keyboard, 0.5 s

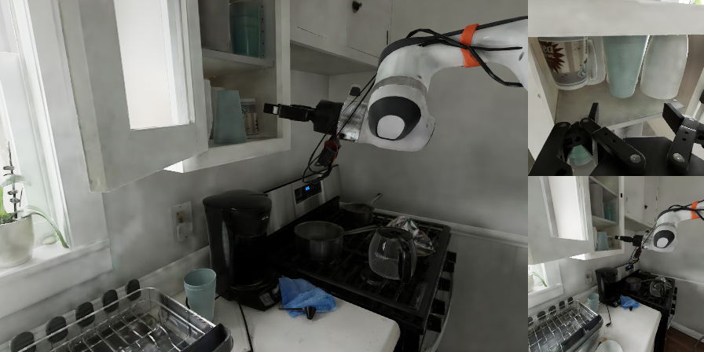R 17 -11 710, -91 -18 36, -37 0 -93, 88. Camera 584, -1 22 98, 100 2 0

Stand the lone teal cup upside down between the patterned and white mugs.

-
